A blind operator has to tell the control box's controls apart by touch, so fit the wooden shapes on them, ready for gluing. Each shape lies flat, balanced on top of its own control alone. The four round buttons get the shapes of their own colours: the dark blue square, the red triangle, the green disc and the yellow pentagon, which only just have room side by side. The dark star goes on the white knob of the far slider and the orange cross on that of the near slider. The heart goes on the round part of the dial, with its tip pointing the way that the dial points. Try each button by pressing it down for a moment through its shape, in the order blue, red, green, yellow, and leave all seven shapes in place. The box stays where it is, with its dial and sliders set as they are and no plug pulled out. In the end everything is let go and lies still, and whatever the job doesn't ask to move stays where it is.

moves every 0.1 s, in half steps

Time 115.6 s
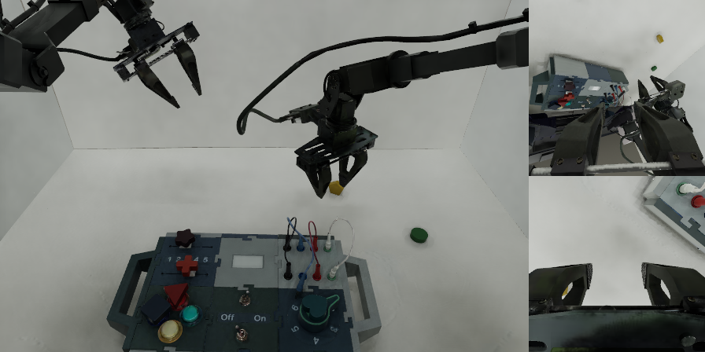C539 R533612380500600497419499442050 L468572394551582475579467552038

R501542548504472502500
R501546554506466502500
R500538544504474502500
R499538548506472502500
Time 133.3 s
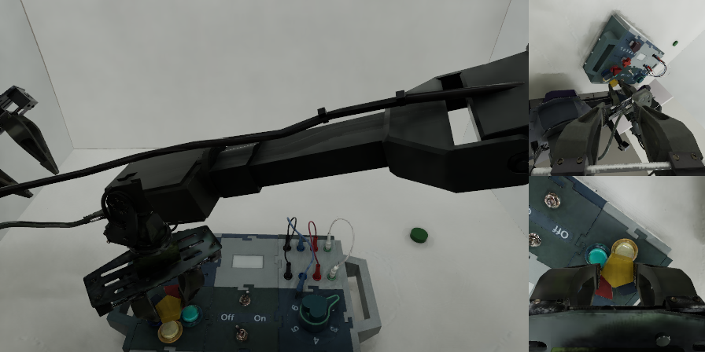C539 R471611317500600499416499445032 L428577343566573482568452556038

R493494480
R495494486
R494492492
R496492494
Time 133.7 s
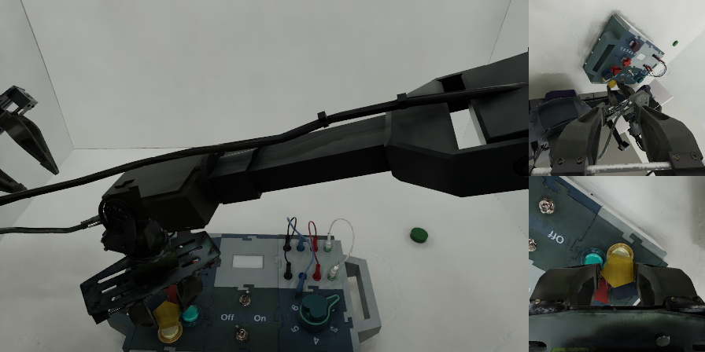C539 R470612315499600500416499445032 L428577343566573482568452556038

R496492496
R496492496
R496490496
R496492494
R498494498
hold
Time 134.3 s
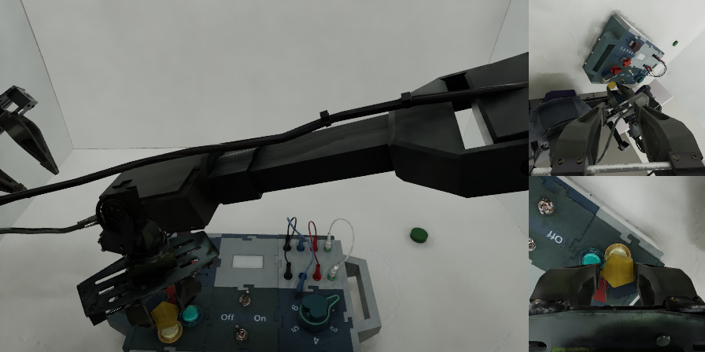C539 R470611315498600500417499444032 L428577343566573482568452556038

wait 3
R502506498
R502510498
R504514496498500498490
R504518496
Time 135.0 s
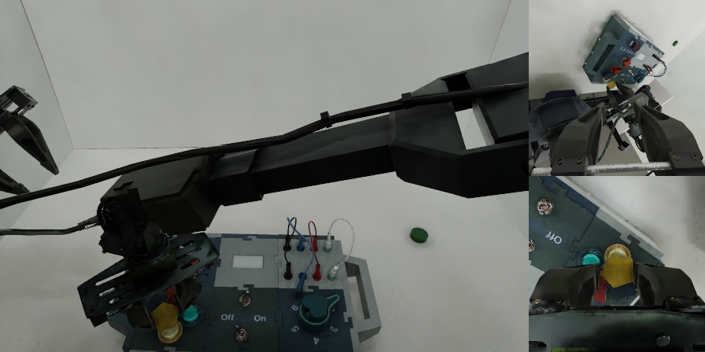C539 R470611315498600500417498444032 L428577343566573482568452556038

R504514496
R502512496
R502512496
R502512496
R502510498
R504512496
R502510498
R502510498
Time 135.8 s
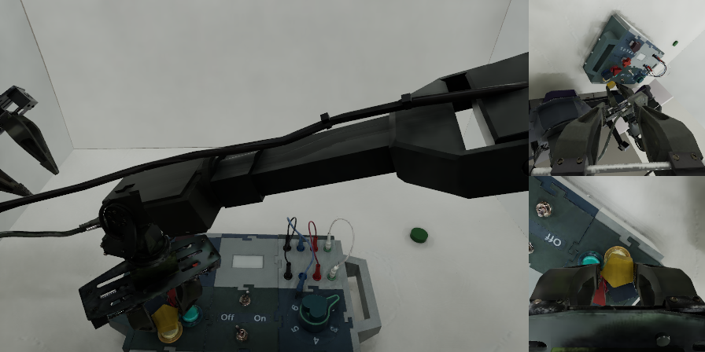C539 R470612314498600500417498445032 L428577343566573482568452556038

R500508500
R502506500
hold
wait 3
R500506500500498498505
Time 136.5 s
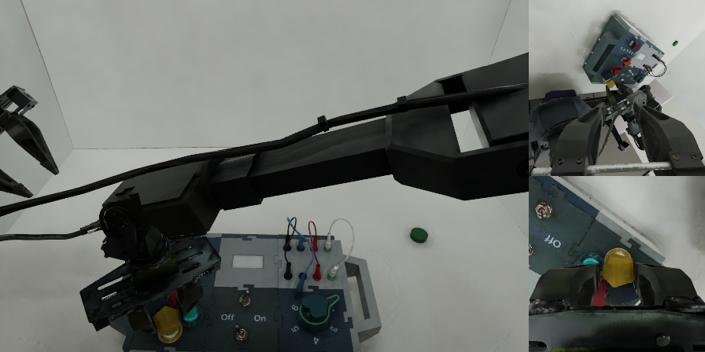C539 R470613314499600499417499445032 L428577343566573482568452556038

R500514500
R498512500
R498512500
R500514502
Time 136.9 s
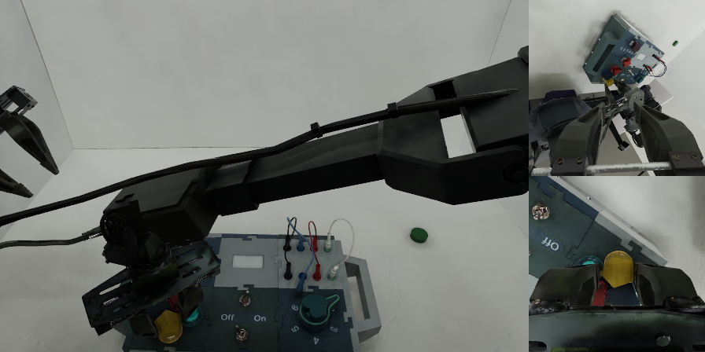C539 R470615314500600499417499445033 L428577343566573482568452556038

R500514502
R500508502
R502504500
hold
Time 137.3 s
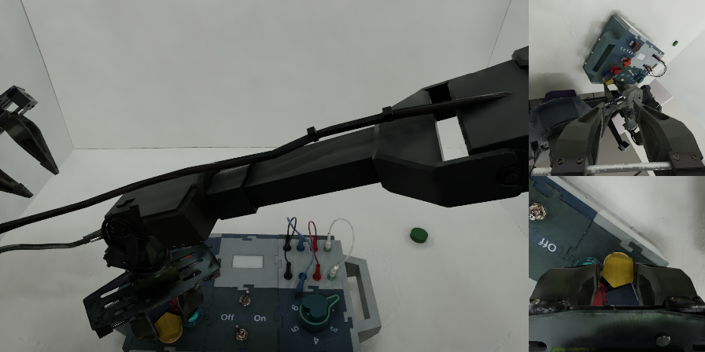C539 R470617314499600499417499445033 L428577343566573482568452556038

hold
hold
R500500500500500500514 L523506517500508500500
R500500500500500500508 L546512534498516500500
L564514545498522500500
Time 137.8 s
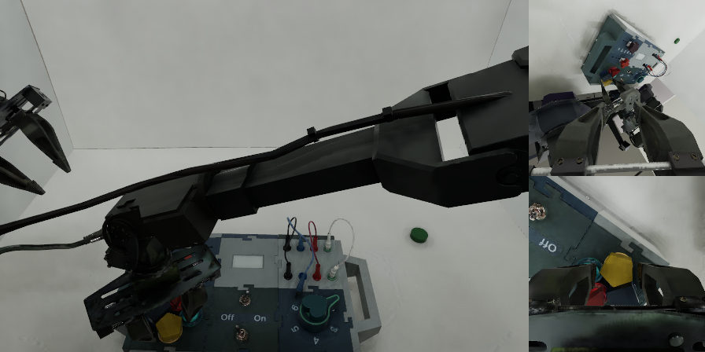C539 R470617314500600499417499444042 L430578345566573479570452554038

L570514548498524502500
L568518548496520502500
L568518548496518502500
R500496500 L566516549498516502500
